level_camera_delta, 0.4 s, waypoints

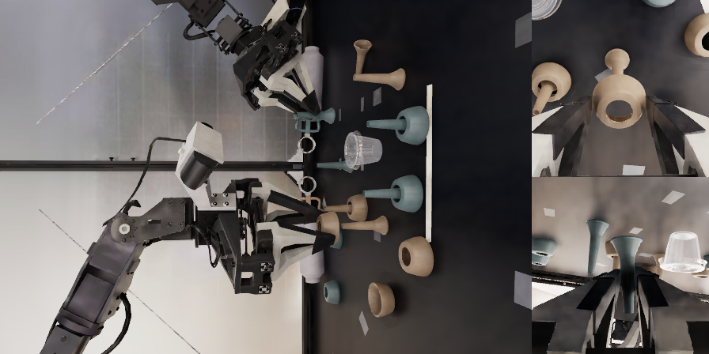R -500 132 87, 14 68 -72, 95 11 30, 9. L -405 119 -65, 0 100 0, 87 0 -50, 36. Camera 198, -99 14 -2, 14 99 0

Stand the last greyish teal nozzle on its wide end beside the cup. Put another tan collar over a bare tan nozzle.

R498509498499503488491 L500500500500500500489
